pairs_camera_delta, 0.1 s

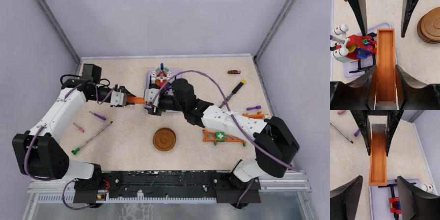R -75 -38 750, -92 -11 37, 13 -99 2, 59. L -137 -44 766, 91 13 39, -13 99 -2, 29. Camera 855, -2 -49 -87

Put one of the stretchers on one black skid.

R: position x=+0 y=+0 z=+0 rotation rx=-0.2 ry=+0.0 rz=+0.2 grip=+1 | L: position x=+0 y=+0 z=+0 grip=-29
